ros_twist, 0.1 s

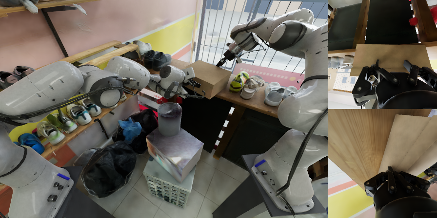R 762 -448 83, 2 60 -80, -75 54 39, 0. L 597 -250 71, 52 -63 -58, 77 64 0, 88. Camera -235 0 624, 73 -3 -69, -6 -100 -2

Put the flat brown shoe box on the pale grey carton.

right_twist: {linear: {x: -0.017, y: 0.023, z: 0.001}, angular: {x: 0.00, y: 0.00, z: 0.00}}
right_gripper: {position: 0.000}
left_twist: {linear: {x: 0.010, y: -0.012, z: -0.007}, angular: {x: 0.05, y: 0.04, z: 0.01}}
left_gripper: {position: 0.089}
